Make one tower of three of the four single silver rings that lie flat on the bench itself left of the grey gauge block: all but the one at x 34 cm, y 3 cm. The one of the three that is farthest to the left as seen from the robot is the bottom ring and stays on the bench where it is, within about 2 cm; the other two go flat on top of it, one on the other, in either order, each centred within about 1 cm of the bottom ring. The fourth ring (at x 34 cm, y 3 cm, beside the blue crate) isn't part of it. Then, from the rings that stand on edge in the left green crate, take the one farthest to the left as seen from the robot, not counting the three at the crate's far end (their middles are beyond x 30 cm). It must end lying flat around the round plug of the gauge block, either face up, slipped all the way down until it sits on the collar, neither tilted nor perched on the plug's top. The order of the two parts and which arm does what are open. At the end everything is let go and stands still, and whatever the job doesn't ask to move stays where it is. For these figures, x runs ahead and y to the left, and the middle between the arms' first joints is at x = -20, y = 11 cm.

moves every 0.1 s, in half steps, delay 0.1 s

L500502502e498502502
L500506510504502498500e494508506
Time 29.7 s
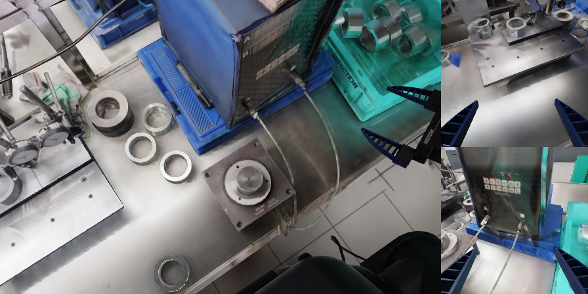C573 R575672320421527554557503582102e629652215 L399674207481556580598503521102e460670125

L501512522508506494500e489516515
L500518536510508492500e483526523
L502524550512510489500e477532533
L509530562513514485500e474538541
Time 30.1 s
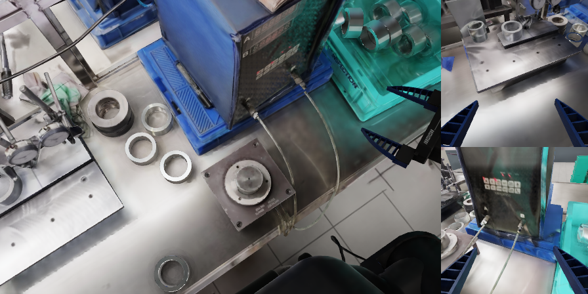C573 R575672320421527554557503582102e629652215 L400677214488552584599497515102e456674129

L513534575515518483500e470542551
L520536591517522483500e467546562
L531536607517524483500e465546572
L545536620515528483500e462542580
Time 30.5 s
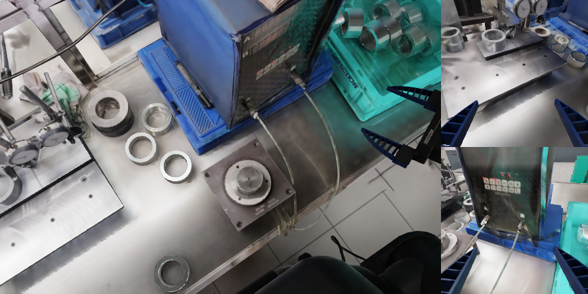C573 R575672320421527554557503582102e629652215 L404685231507543590599484500102e450682141

L560532631513534483500e458536590
L574528639511540485500e456530598
L591524642510544490500e457524608
L607522643506546494500e461516614
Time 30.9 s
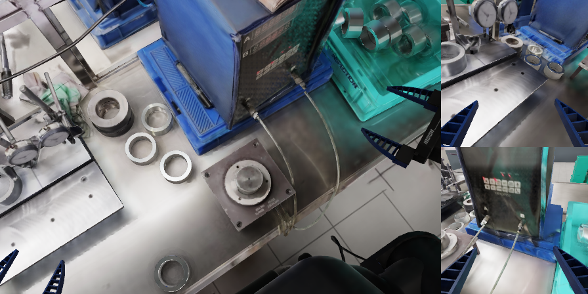C573 R575672320421527554557503582102e629652215 L418691258534535587593476473102e442688160

L622518639504548498500e465506618
L634514628500552502500e467496620
L641516612498554508500e471484621
L645516598497554514500e477476619
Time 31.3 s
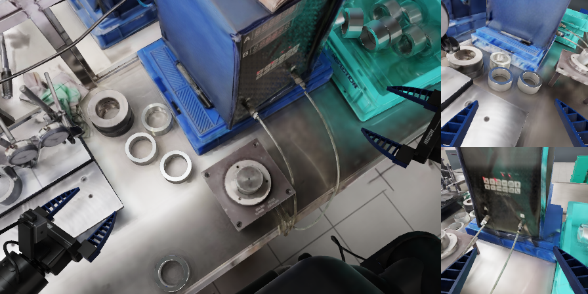C573 R575672320421527554557503582102e629652215 L444696283562535570578477442102e436688183

L642522580493552520500e483466617
L631526562493550526500e489458613
L616534545491548530500e495452606
L598538532492546534500e499446600
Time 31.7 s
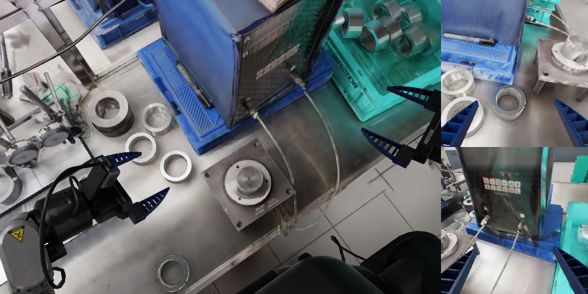C573 R575672320421527554557503582102e629652215 L470702296575550543557485419102e433680204

L577540523492542538500e504440592
L555542516492538542500e508440584
L533542511492534542500e511438576
L512538509494530542500e513440565
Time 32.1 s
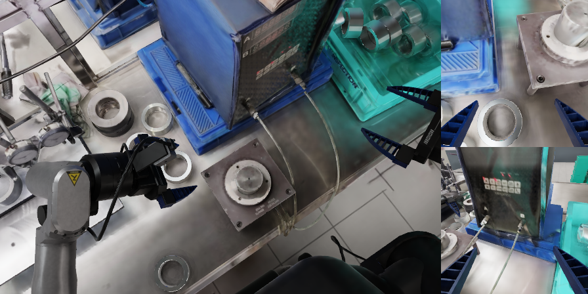C573 R575672320421527554557503582102e629652215 L481711300566572520536493407102e434669221

L494534508496524542500e515444555
L484526509496520538500e516448547
L476518509498518534500e516452539
L472512509497514530500e516458533
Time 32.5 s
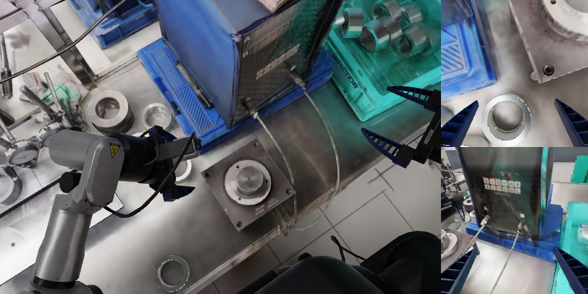C573 R575672320421527554557503582102e629652215 L479716301546588509523498403102e436659231

L474508509499510526500e513466525
L480504507499508518500e511476518
L488502505500504510500e507486512
L496500502e502494504
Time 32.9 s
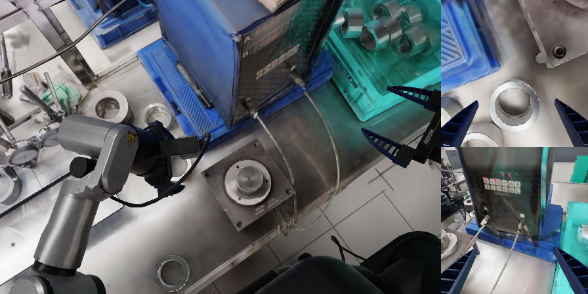C573 R575672320421527554557503582102e629652215 L475718303535594506518500402102e438654234

hold
hold
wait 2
L496506502500500502489
L496514500500500502489
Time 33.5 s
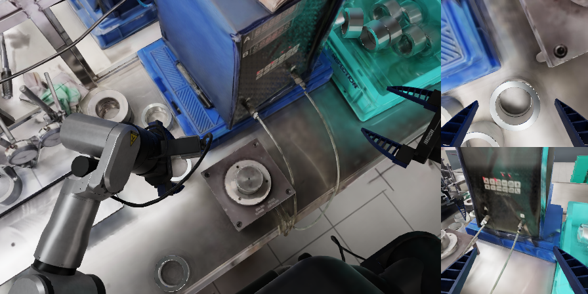C573 R575672320421527554557503582102e629652215 L474718303534594506518500402098e438653235

L498516500498502500494
L502518498e496484504
L502514498e492478502
L492512498
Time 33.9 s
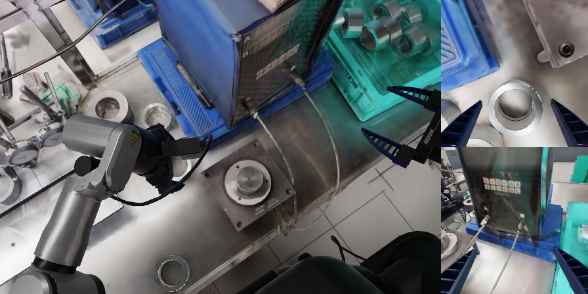C573 R575672320421527554557503582102e629652215 L474721303534594505517499401092e439652235

L494510500
L498508500
L502508500e496486500
L504510498e494484502
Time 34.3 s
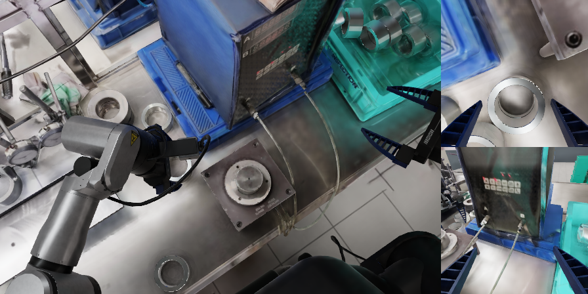C573 R575672320421527554557503582102e629652215 L474723303535594505517499401092e438651235

L494508498
L496508500
L500508500
L502510500
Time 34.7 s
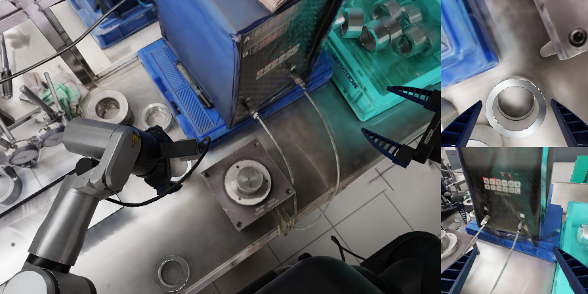C573 R575672320421527554557503582102e629652215 L473724303533594506517500402092e438649236

L504510498e498490502
L504510498e498488502
L496508500
L498508500
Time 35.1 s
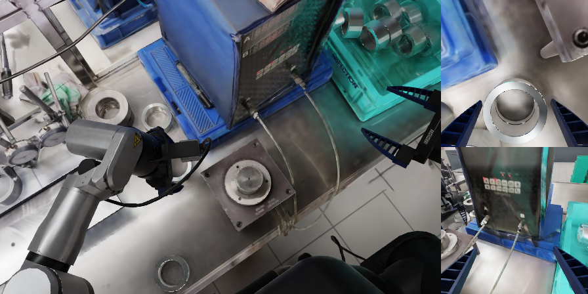C573 R575672320421527554557503582102e629652215 L473726303534594505517499401092e438648236

L502508500
L504506498500500500463
L504504498500500500463
L504502498500500500475
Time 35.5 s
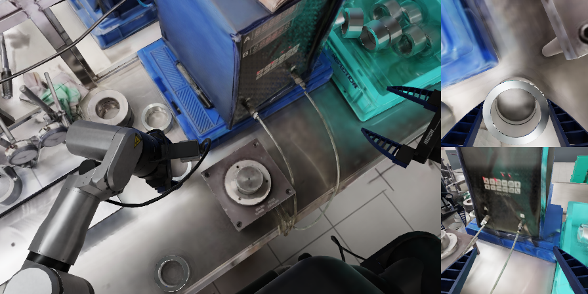C573 R575672320421527554557503582102e629652215 L473726303533594506517500401076e438648236

L502502498500500500479
L500502500500500500479
L500502500500500500479
hold
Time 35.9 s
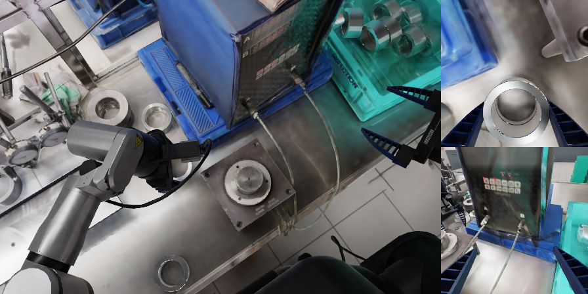C573 R575672320421527554557503582102e629652215 L473726303533594506517500402076e437647235

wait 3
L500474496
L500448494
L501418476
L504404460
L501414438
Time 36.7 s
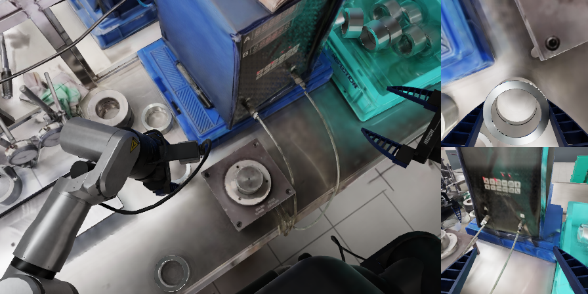C573 R575672320421527554557503582102e629652215 L473714297533594505518499402076e431642231

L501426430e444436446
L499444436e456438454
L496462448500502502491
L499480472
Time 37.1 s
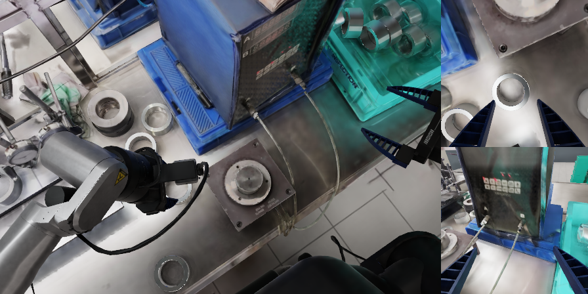C573 R575672320421527554557503582102e629652215 L473703285533594506517500402055e423633224

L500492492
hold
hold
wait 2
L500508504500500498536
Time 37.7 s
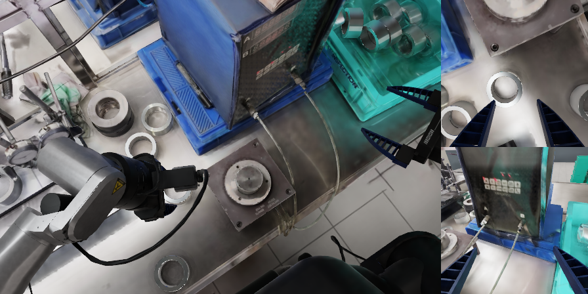C573 R575672320421527554557503582102e629652215 L473702284533594506517500401055e421632222

L500520508500500496537
L502530510500500494524
L504526506500500496506
L502526506e504502504
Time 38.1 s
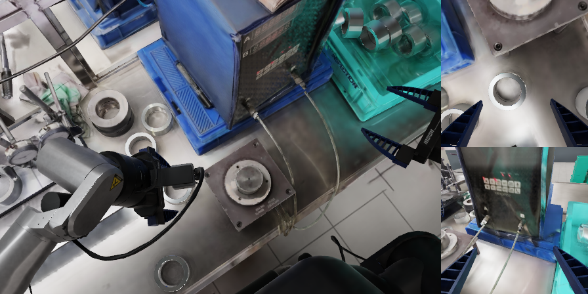C573 R575672320421527554557503582102e629652215 L473706285536593506517500401091e422634222

L504528508500500496500e504504506
L502530510
L502530510500500496500
L504530508500500494500
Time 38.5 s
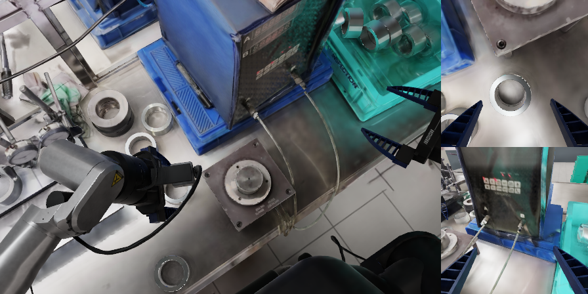C573 R575672320421527554557503582102e629652215 L473711288538592507517500401091e423636223

L502530508
L504528504
L504526502500500498500
L502524502
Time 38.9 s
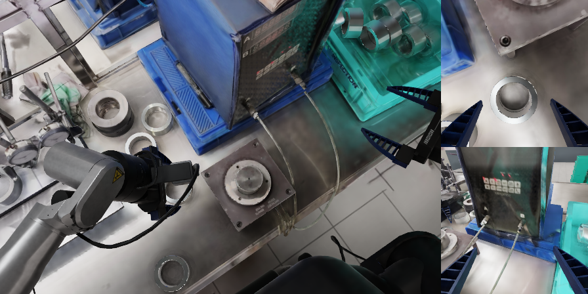C573 R575672320421527554557503582102e629652215 L473716289540591507517500402091e423639224

L502524502
L504520502
L504518500500500498500
L502516500
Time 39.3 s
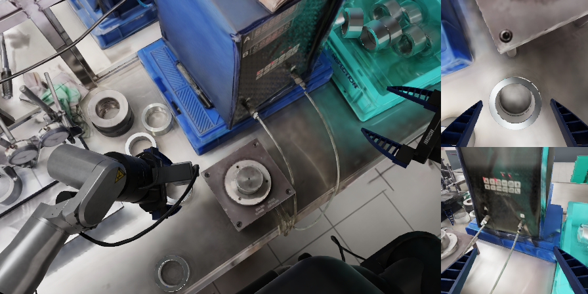C573 R575672320421527554557503582102e629652215 L474719290540591507518500402091e424641225

L502516500
L504516500
L504512500
L502510500
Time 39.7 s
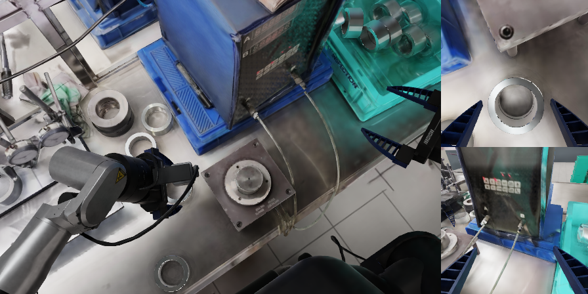C573 R575672320421527554557503582102e629652215 L474721290541591507518500402091e424643225

L502510500
L502512498
L502512498
L504512498
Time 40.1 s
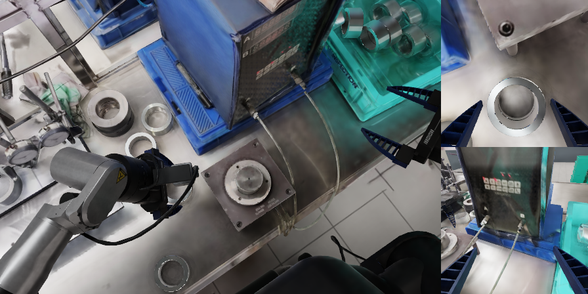C573 R575672320421527554557503582102e629652215 L473723290541591507518500402091e425643225

L504512498
L504512498
L502510498
L502510498
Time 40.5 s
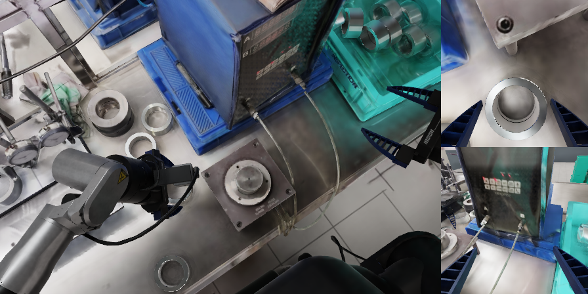C573 R575672320421527554557503582102e629652215 L473724290541591507518500402091e425644225

L502512500
L504512500
L504508498
L502506498500502498463
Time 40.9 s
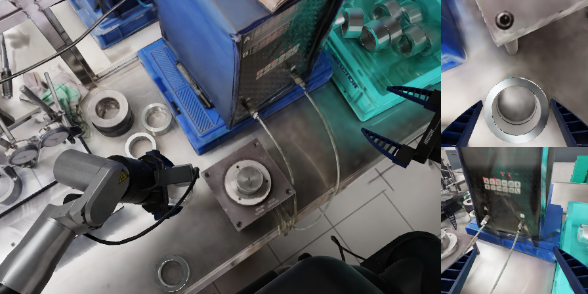C573 R575672320421527554557503582102e629652215 L473726290541591507518500402091e425645225

L502504498500502498463
L504502498500500500476
L504502498500500500480
L504502498500500500480
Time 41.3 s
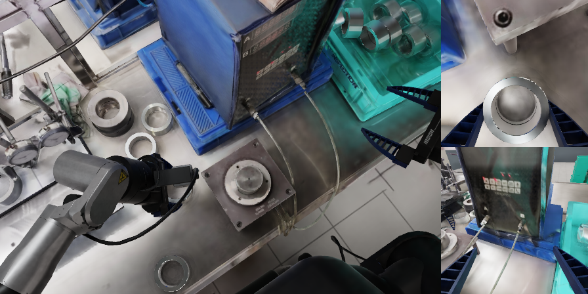C573 R575672320421527554557503582102e629652215 L474726290541591507517500401076e425645225

L502502500500500500480
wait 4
L502474496
L502448494
L499418476
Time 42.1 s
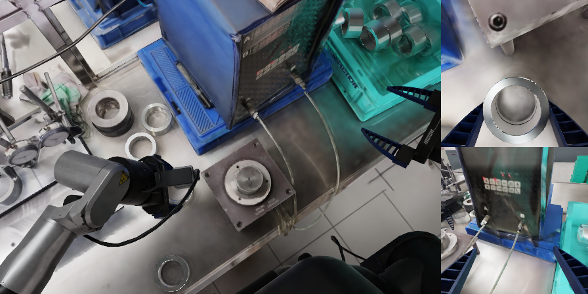C573 R575672320421527554557503582102e629652215 L474723288541591506517499401076e423643223

L500404460
L499414438
L499428430
L497446438
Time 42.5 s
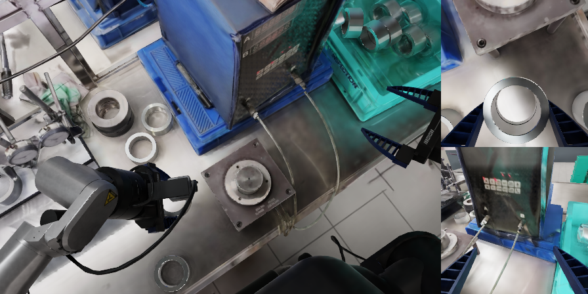C573 R575672320421527554557503582102e629652215 L474707276541591506517499402076e417634215

L498456454
L501472478
L502486494
L500492504
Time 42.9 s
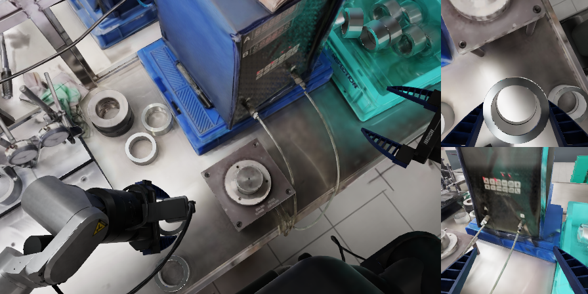C573 R575672320421527554557503582102e629652215 L473702270541591506517499401076e414630208

L500492504
L500492504
L500494504
L500494504
L500494504
L496498492502504498490e496502490
L480510463502514498490e487512469
L463526426500526500490e479522443
L451536396498536500490e477524425
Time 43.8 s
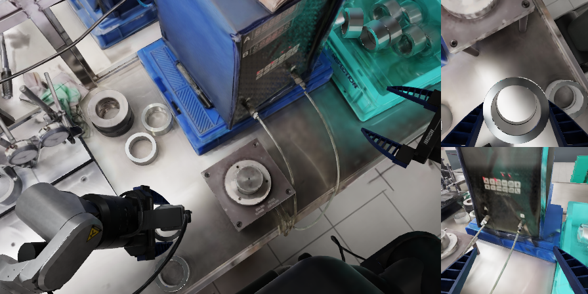C573 R575672320421527554557503582102e629652215 L469705263542591503506501400076e412632203

L453534390498536498490e480520419
L462526402498530498490e487514427
L477514433498520500490e492508452
L491506472500508500490e497502478
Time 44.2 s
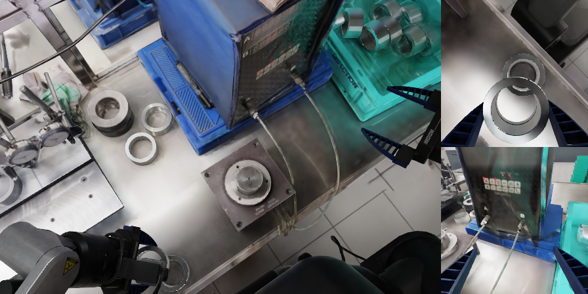C573 R575672320421527554557503582102e629652215 L461711244541591492483499401076e409635191

L500500494
hold
hold
hold
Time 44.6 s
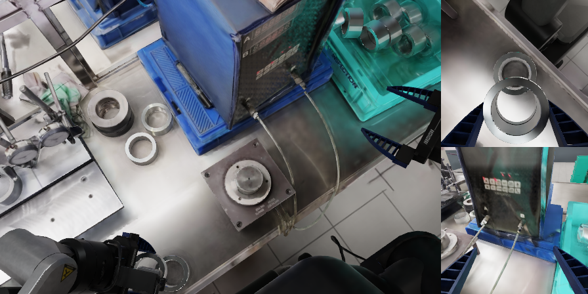C573 R575672320421527554557503582102e629652215 L461711243541591493482500402076e409636189

hold
L512500499
L524502497
L530506497
L522504499
L520506499
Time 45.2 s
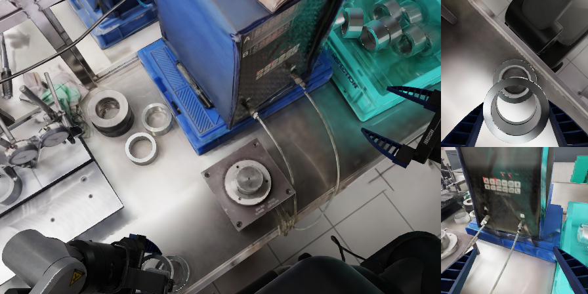C573 R575672320421527554557503582102e629652215 L466711242542591492483500401076e409636190

L524508499e503492514
L530510497e503492518
L530508499
L520506499
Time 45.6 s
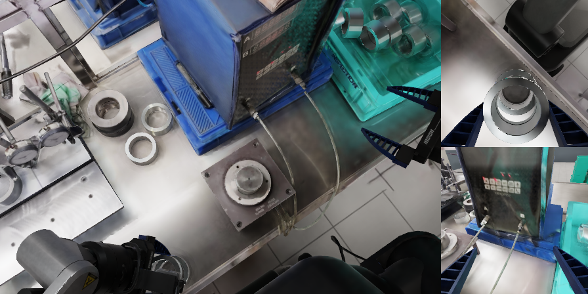C573 R575672320421527554557503582102e629652215 L470713242542591493483500401076e409636192

L512514499
L506524500
L506526498
L504514500498500500519
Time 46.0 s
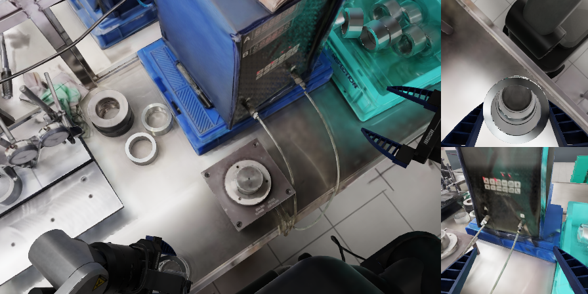C573 R575672320421527554557503582102e629652215 L472717242541591493483500402076e409637193

L502504502500500500519
L502500500500500500515
hold
hold
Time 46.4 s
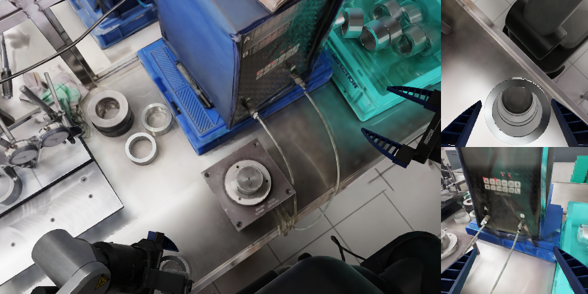C573 R575672320421527554557503582102e629652215 L473717242542591493483500401093e409637194

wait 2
L498478500
L498456500
L498434504
L498424502
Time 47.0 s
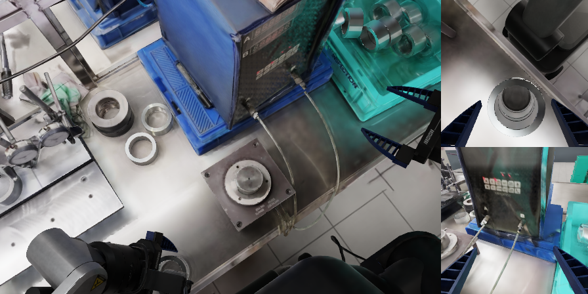C573 R575672320421527554557503582102e629652215 L473710242542590492483499401093e409634193

L498432504
L498446504
L498472502e502472498
L498490502e502482500
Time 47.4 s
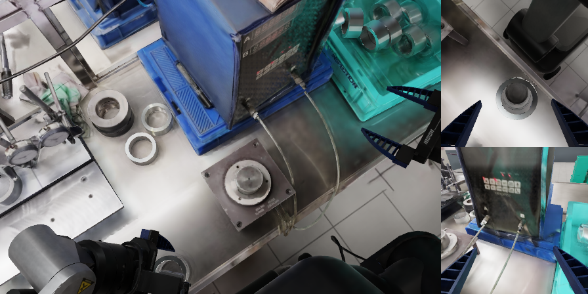C573 R575672320421527554557503582102e629652215 L472699242542590493483500401093e409629192

hold
hold
hold
L496502510500498500500e500502504
L490506539502488504500e503510516
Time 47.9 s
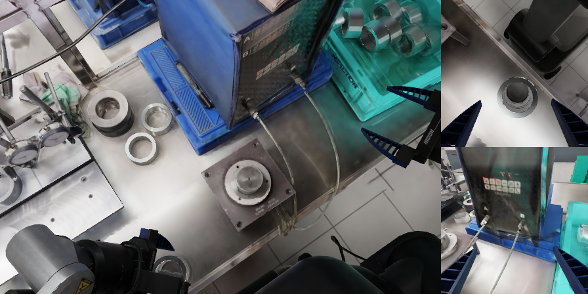C573 R575672320421527554557503582102e629652215 L472699243542591493484500401093e409628194

L484512579506476506500e505524532
L479514613510464508500e508536546
L472516637510452506500e515544555
L471516651510444504500e521552563
